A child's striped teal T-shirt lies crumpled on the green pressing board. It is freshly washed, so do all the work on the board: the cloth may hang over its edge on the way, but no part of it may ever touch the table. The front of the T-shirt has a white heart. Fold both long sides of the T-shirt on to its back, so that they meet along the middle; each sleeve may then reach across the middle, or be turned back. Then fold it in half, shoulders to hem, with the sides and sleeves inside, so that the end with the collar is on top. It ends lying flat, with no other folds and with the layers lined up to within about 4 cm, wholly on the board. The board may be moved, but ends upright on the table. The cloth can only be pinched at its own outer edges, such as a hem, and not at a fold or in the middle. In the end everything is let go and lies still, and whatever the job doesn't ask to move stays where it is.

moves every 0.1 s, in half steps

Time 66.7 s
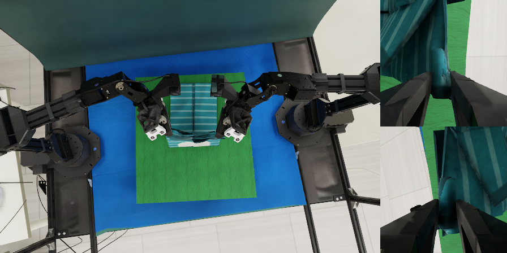C578 R519684284447571454511559580012 L487684286552572454514440421012

R497506552480500495490 L506500559484502502490
R495514550480498495490 L507508553482502499490
R493524551478496495490 L504514555480506499490
R493530568475496494490 L506518576476504501490
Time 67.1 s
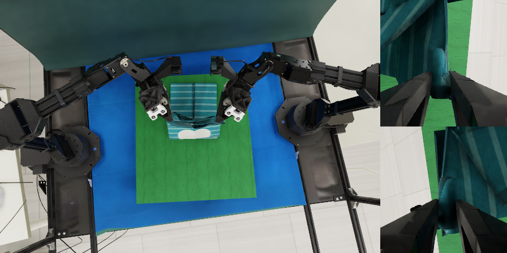C578 R519683295447567448510566575012 L487685297551568447513433427012

R493526550478500495490 L504514557482502501490
R494534546477498495490 L505522553482502499490
R494540546474496496490 L504528555480504497490
R493548562473498494490 L504536571476502499490
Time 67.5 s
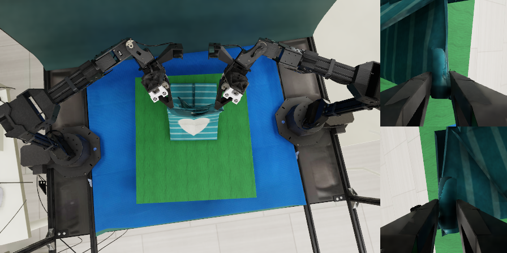C578 R519687306448562442510572569012 L487689307550563440513426434012

R494536546477500495490 L502524555482500499490
R494540540476498497490 L503532549482502498490
R494550540476496499490 L506540545482504498490
R495558552472496498490 L506552559478502497490
